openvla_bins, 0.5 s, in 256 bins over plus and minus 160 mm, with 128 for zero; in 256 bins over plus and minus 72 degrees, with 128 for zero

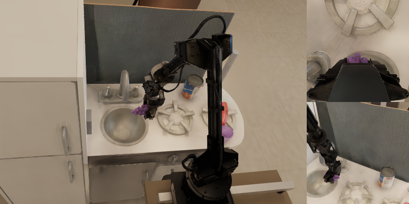R -19 29 883, -18 54 82, 12 84 -52, 38. Camera 763, 17 -61 -78

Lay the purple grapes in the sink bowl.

84 164 142 126 143 149 0
